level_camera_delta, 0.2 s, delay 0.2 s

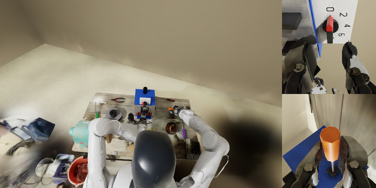R 328 1000 669, -26 65 72, -6 73 -68, 23. L 49 882 592, 12 6 99, 1 -100 6, 34. Camera 1106, 2 76 65, 100 -2 0

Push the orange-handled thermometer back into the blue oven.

R487499501500500500477 L500500500500500500501
